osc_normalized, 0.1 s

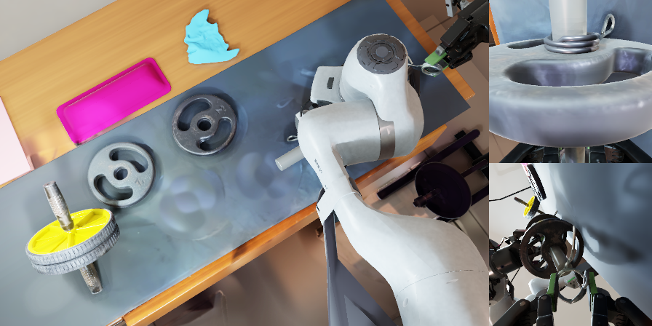R 571 -478 73, -6 95 -30, -34 -31 -89, 38. L 557 -243 66, 0 -8 -100, 100 -1 0, 28. Camera 390 119 1005, 22 -14 -97, -53 -85 0

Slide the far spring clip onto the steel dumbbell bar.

[0.002, 0.016, -0.011, 0.000, 0.000, 0.000, 1.00, 0.000, 0.000, 0.000, 0.000, 0.000, 0.000, 0.99]
